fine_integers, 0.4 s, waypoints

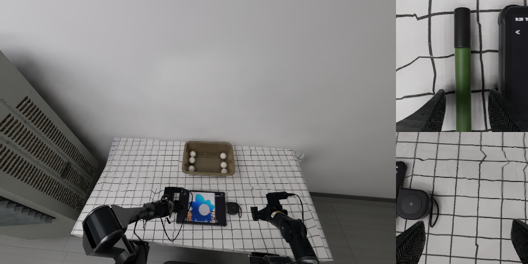R 202 -270 145, 51 9 -86, 17 -99 -1, 81. L 217 161 20, 33 -1 -94, 3 -100 2, 39. Camera -44 13 936, 65 4 -76, 8 -100 1
20201,-26977,14479,-29678,-2530,-8206,8083,21725,16101,1962,30794,555,5197,3904

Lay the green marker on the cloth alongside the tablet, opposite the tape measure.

20178,-26975,14442,-29642,-2417,-8285,8174,20570,18016,7962,30865,645,5160,4004
